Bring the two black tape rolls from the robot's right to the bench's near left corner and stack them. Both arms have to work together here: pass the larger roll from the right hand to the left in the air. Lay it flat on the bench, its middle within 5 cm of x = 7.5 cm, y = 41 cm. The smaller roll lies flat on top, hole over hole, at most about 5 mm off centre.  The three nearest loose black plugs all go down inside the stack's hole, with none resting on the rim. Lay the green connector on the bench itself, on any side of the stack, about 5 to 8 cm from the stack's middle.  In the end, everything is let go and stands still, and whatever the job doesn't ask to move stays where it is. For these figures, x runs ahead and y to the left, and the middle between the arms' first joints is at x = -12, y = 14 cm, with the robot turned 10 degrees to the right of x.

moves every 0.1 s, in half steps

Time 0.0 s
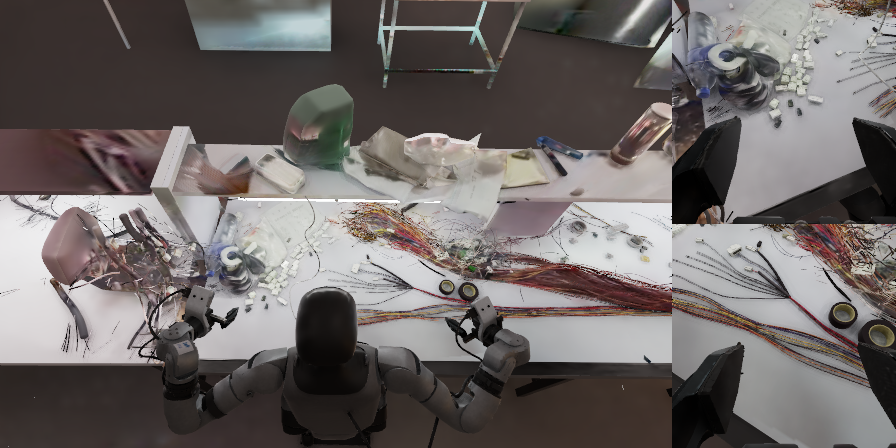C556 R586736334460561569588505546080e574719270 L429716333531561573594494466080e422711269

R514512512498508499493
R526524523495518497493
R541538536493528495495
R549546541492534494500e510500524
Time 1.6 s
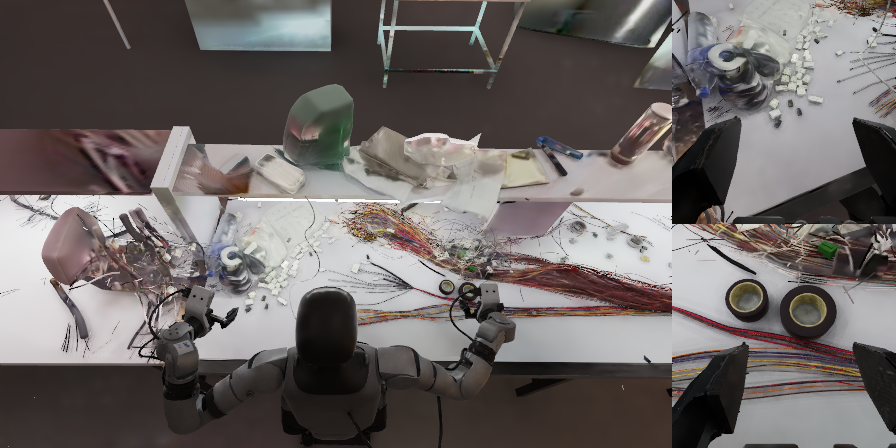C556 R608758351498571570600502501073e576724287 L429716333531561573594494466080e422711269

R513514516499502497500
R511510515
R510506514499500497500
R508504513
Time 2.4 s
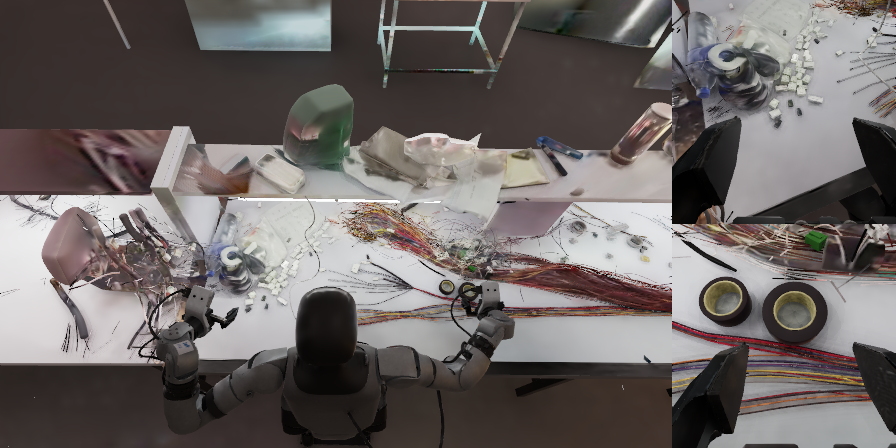C556 R611763353501572569600502497073e576724292 L429716333531561573594494466080e422711269

R500496507
R499492509
R498492510
R499492509
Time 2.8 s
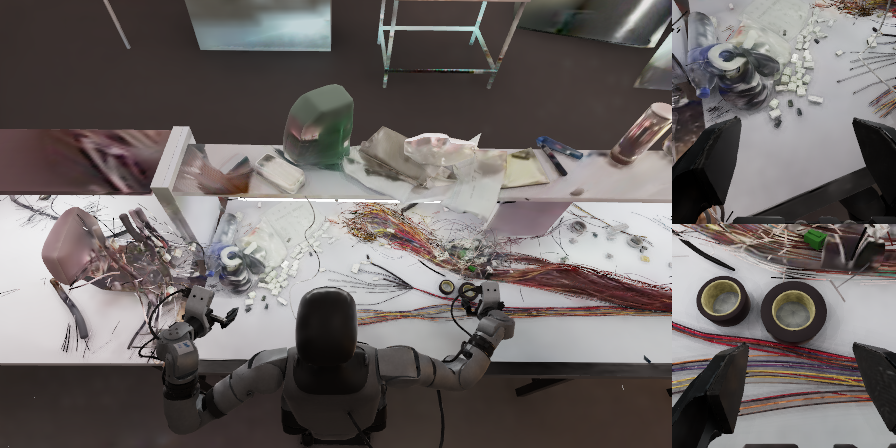C556 R611763354501572569600501498073e576724292 L429716333531561573594494466080e422711269

R497494508
R499496504
R499496504
hold
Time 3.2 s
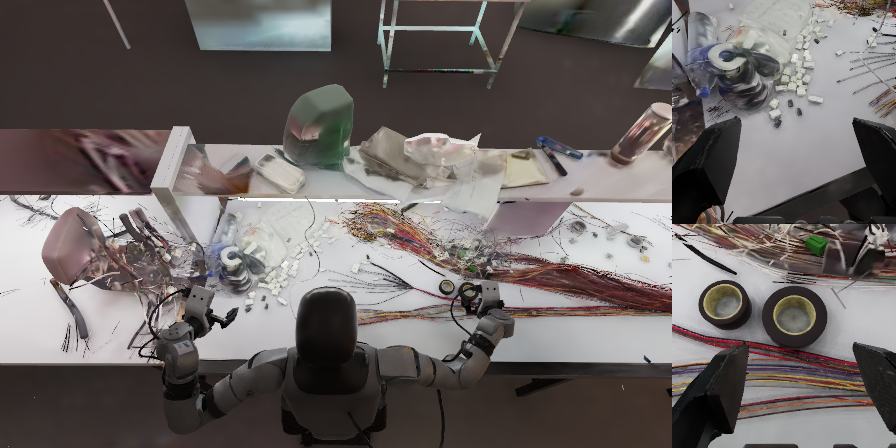C556 R611762354501572570600501498073e576724293 L429716333531561573594494466080e422711269

hold
hold
R501514516
R502528533
R503542541
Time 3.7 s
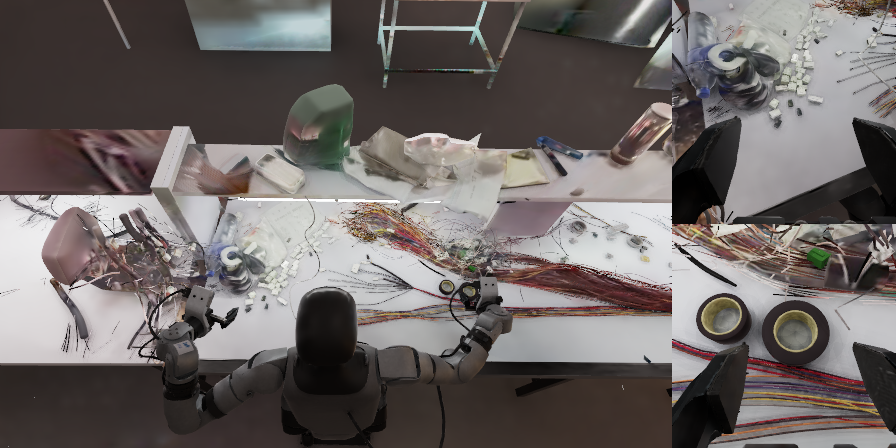C556 R611763359500570571600500499073e576724297 L429716333531561573594494466080e422711269

R503554534
R501550523 Le506484480
R501542513 Le509480477
R499530504 L502494501
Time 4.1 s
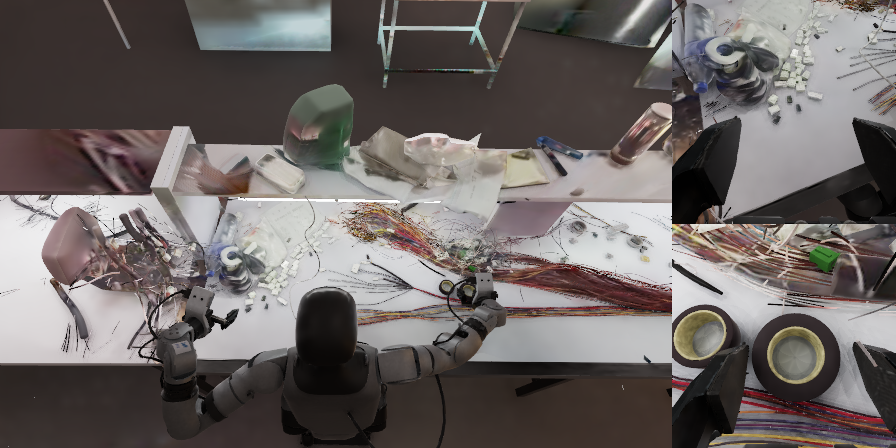C556 R611769365501571571600501498073e574723306 L430717332531562572594493466080e423709267

R499522502 L502490504
R498514499497500501460
R498508499498500499460 Le505486489
R498504499498500499460 Le505488489
